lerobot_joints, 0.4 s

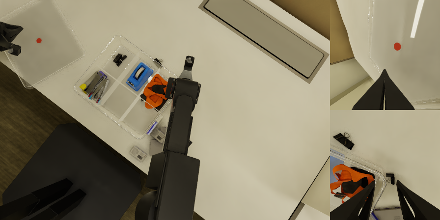R joints -61 21 76 -46 -70 0 63, 594 -179 45, 14 11 -98, 42 -91 -4, 48. L joints 7 -53 -21 92 -26 -35 -17, 431 412 53, 70 1 -71, -71 0 -70, 0. Camera 432 -232 832, 10 7 -99, 60 -80 0
{"right_j1.pos": -60.6, "right_j2.pos": 21.0, "right_j3.pos": 76.0, "right_j4.pos": -46.2, "right_j5.pos": -70.4, "right_j6.pos": 0.2, "right_j7.pos": 62.9, "right_grip.pos": 48, "left_j1.pos": 6.6, "left_j2.pos": -53.0, "left_j3.pos": -21.1, "left_j4.pos": 91.8, "left_j5.pos": -25.7, "left_j6.pos": -34.6, "left_j7.pos": -17.1, "left_grip.pos": 0}

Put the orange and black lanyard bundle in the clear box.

{"right_j1.pos": -62.1, "right_j2.pos": 22.8, "right_j3.pos": 75.3, "right_j4.pos": -51.6, "right_j5.pos": -70.4, "right_j6.pos": -2.4, "right_j7.pos": 66.0, "right_grip.pos": 48, "left_j1.pos": 6.6, "left_j2.pos": -53.0, "left_j3.pos": -21.1, "left_j4.pos": 91.8, "left_j5.pos": -25.7, "left_j6.pos": -34.6, "left_j7.pos": -17.1, "left_grip.pos": 0}
